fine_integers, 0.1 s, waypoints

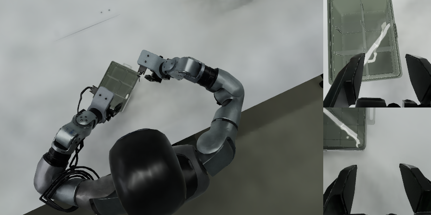R 322 -88 78, 41 40 -82, 69 -73 -2, 49. L 265 68 100, 35 -55 -76, -83 -56 1, 49. Camera 94 -35 846, 11 -5 -99, -39 -92 0
32248,-8786,7818,-25965,-10275,-8054,4909,26451,6807,10042,23534,-12507,8648,4921

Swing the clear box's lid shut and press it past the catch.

32262,-8768,7831,-26064,-10267,-8113,4966,26325,7105,10929,23441,-12479,8874,5006
